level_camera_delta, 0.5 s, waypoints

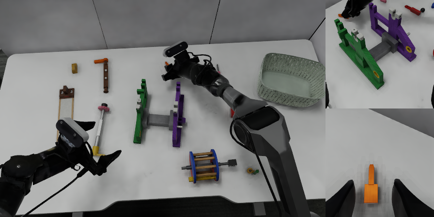R 19 834 572, -41 67 61, 84 0 55, 35. L -165 658 228, 59 59 55, 68 -1 -73, 99. Camera 861, -2 90 43, 100 2 0

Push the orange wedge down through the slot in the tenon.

R499512497497499499496 L500500500500500500501
